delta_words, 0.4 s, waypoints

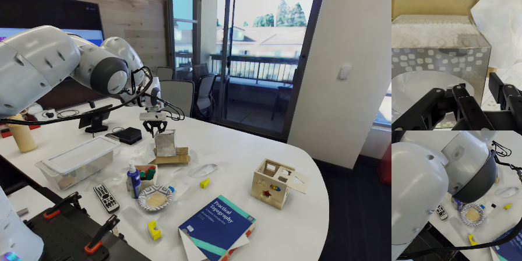R -230 509 988, -1 100 6, -100 -1 -4, 35. Camera 669, 0 43 90, 100 0 0

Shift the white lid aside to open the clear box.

R right 2 up 28 near 3 tipaway 0 close 1
